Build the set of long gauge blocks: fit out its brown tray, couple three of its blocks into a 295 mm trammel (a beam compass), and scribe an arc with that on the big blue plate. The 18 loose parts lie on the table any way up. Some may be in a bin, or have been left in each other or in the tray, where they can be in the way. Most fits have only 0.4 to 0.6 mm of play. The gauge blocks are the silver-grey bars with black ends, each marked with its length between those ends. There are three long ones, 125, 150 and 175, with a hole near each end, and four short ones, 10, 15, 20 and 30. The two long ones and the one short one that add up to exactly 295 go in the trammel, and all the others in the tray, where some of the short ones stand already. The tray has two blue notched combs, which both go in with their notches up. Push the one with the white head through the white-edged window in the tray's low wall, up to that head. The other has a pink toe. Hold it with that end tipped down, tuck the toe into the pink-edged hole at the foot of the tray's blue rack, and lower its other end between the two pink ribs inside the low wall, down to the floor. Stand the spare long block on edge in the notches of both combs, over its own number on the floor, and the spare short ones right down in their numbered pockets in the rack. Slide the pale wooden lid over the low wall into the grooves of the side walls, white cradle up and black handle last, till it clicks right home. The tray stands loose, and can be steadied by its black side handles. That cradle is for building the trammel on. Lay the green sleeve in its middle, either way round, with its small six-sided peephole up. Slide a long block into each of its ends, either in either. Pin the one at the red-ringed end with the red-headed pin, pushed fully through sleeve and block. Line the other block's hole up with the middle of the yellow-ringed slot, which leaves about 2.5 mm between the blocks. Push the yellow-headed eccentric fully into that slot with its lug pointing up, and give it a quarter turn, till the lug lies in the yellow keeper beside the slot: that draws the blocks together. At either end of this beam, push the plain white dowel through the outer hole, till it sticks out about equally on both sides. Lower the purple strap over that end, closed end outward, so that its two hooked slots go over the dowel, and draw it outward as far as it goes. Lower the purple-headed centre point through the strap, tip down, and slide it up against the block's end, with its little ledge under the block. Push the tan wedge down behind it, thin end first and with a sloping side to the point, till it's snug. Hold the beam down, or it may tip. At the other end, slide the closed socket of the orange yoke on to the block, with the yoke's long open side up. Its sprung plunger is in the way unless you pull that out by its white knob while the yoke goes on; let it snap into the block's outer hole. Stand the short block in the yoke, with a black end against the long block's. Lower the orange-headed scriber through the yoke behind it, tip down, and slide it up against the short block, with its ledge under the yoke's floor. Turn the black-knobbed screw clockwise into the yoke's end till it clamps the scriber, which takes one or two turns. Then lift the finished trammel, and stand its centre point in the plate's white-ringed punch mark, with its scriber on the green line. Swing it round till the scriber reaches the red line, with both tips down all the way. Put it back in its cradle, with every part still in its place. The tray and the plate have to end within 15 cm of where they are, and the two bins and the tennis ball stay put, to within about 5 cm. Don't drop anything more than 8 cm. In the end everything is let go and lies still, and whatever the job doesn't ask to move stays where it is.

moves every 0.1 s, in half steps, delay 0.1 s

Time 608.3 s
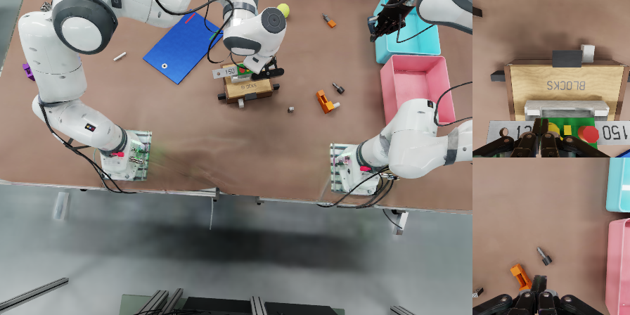C577 R633690401500600500600500495001e697613301 L529721390498598521402503480001e419614356

R448522507487474513536 L472526496492506506498
R427532512481464519535 L472526496492506506498
R415536523479460521523 L472526496492504504498
R414534529479460523511 L472526496492504504498
